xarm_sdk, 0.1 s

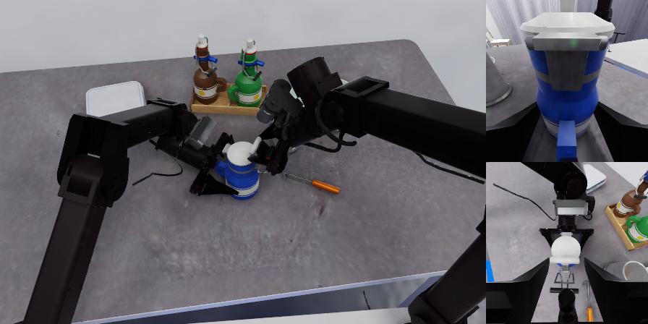R 340 -61 155, 29 59 -75, 89 -46 -1, 59. L 356 -24 33, -45 -84 -30, -88 47 0, 74. Camera -117 14 717, 60 -6 -80, -10 -100 0
right.set_servo_cartesian([339.6, -60.5, 155.0, -178.9, -41.4, 62.2])
right.set_gripper_position(571)
left.set_servo_cartesian([355.9, -24.2, 33.3, -179.3, -72.5, -118.8])
left.set_gripper_position(716)

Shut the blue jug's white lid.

right.set_servo_cartesian([339.8, -59.7, 158.1, -179.2, -41.8, 62.4])
right.set_gripper_position(583)
left.set_servo_cartesian([355.8, -24.4, 33.2, -179.3, -72.5, -118.8])
left.set_gripper_position(314)
